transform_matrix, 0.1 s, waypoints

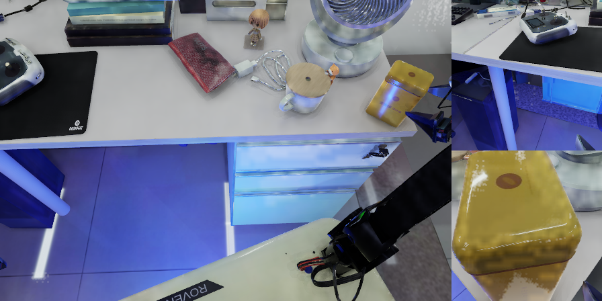R 205 -599 83, 82 35 -46, 40 -91 3, 86. L 235 301 108, 98 5 -21, 4 -100 -6, 87. Camera -38 -58 597, 48 -19 -86, -37 -93 0
right matrix: 0.413 0.404 0.816 0.205 0.211 -0.915 0.345 -0.599 0.886 0.029 -0.463 0.083; gripper: 0.086
left matrix: 0.217 0.038 0.975 0.235 -0.049 -0.998 0.050 0.301 0.975 -0.058 -0.215 0.108; gripper: 0.087

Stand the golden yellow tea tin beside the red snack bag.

right matrix: 0.409 0.396 0.822 0.236 0.216 -0.917 0.334 -0.590 0.887 0.041 -0.460 0.065; gripper: 0.087
left matrix: 0.217 0.038 0.975 0.235 -0.049 -0.998 0.050 0.301 0.975 -0.059 -0.214 0.108
